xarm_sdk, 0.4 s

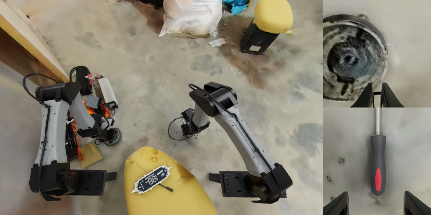R 275 -162 98, 15 4 -99, 21 -98 -1, 57. L 234 320 90, 11 -18 -98, -2 -98 18, 11. Camera 50 2 997, 39 1 -92, 1 -100 0
right.set_servo_cartesian([274.5, -162.2, 97.7, -179.5, -9.1, 11.9])
right.set_gripper_position(491)
left.set_servo_cartesian([233.8, 320.0, 89.9, 169.8, -6.6, -0.2])
left.set_gripper_position(92)

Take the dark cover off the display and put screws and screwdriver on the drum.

right.set_servo_cartesian([265.5, -165.2, 87.2, -180.3, -8.5, 12.1])
right.set_gripper_position(501)
left.set_servo_cartesian([239.7, 324.6, 80.8, 168.1, -7.7, -0.8])
left.set_gripper_position(48)
